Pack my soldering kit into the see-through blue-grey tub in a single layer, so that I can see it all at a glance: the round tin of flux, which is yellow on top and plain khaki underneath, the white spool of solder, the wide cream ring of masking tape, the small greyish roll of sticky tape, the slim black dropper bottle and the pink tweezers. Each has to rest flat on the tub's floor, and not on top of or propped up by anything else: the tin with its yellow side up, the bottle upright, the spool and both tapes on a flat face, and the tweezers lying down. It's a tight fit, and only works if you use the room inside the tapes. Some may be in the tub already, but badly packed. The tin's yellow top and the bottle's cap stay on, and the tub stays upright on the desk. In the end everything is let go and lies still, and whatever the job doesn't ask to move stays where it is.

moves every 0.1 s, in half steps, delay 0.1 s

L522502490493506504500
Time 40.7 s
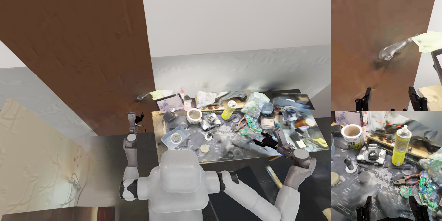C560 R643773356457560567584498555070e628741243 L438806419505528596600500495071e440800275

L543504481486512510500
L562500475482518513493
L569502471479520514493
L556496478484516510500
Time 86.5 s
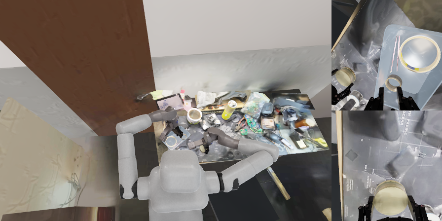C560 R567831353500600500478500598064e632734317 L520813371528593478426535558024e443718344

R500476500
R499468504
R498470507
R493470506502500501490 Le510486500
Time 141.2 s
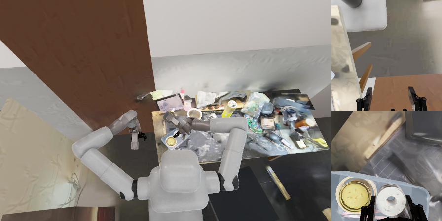C560 R516826381482597516567500574056e594721350 L446806362500599486400500495068e398708315

R498510500
R498510500
R500512500
R500510500
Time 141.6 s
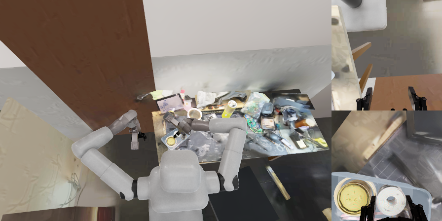C560 R516828381482597516567500574056e593722350 L446806362500599486400500495068e398708315

R500508500
R500508498
R500510500
R500508500500500500514
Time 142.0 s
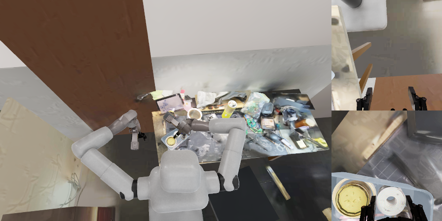C560 R516829381482597516567500574056e593723350 L446806362500599486400500495068e398708315

R500504500500500500505
hold
hold
hold
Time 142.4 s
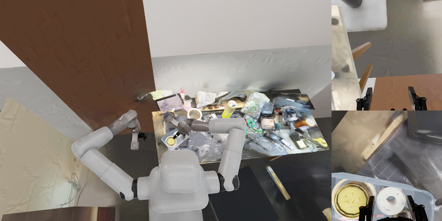C560 R516829381482597516567500574061e593723350 L446806362500599486400500495068e398708315

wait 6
R500488500
R500476500
R500466500
R498466500
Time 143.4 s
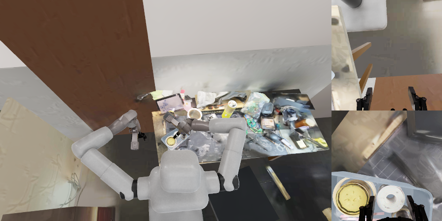C560 R516827381482597516567500574061e594722350 L446806362500599486400500495068e398708315

R498468500
R498466500
R500466500
R499466502
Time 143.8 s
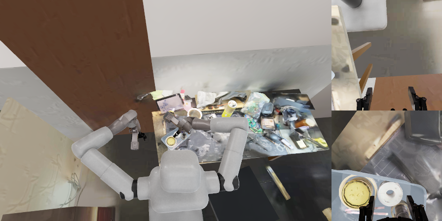C560 R516821381482597516567500574061e595718349 L446806362500599486400500495068e398708315

R498466500
R498476500
R500476500
R502472500
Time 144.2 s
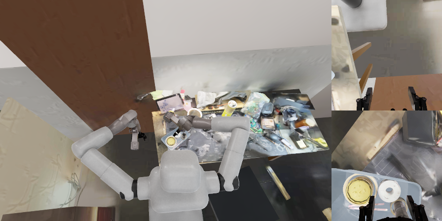C560 R516817381482597516567500574061e595716348 L446806362500599486400500495068e398708315

R498466500
R498466500
R498466500e511492493
R500472500e509498496
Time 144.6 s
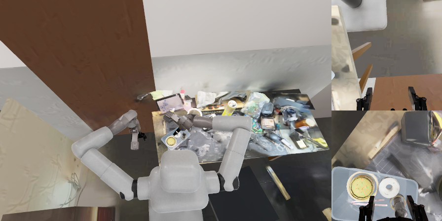C560 R516810381483597516567500574061e597713347 L446806362500599486400500495068e398708315

R498474499
R500472498
R498466500
R500468500
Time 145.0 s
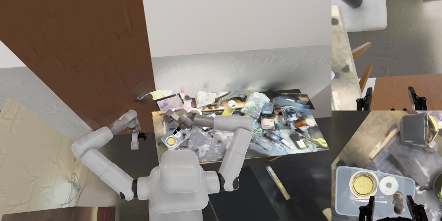C560 R516806381482597516567500574061e598712346 L446806362500599486400500495068e398708315

R500470500
R500470500
R498480500
R498492500
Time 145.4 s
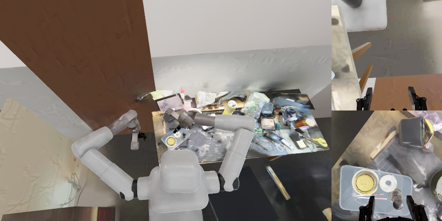C560 R516801381482597516567500574061e598709345 L446806362500599486400500495068e398708315

hold
hold
hold
hold
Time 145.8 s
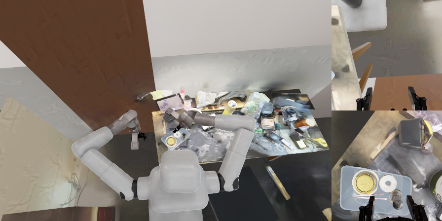C560 R516801381482597516567500574061e598709345 L446806362500599486400500495068e398708315

hold
hold
hold
hold
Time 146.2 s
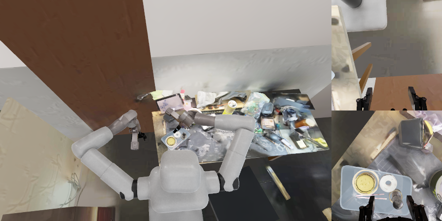C560 R516800381482597516567500574061e598709345 L446806362500599486400500495068e398708315

hold
hold
hold
hold
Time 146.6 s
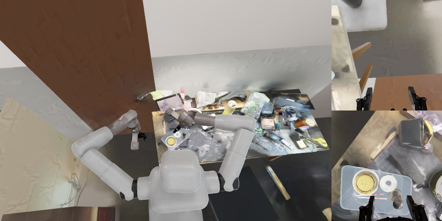C560 R516800381482597516567500574061e598709345 L446806362500599486400500495068e398708315

done
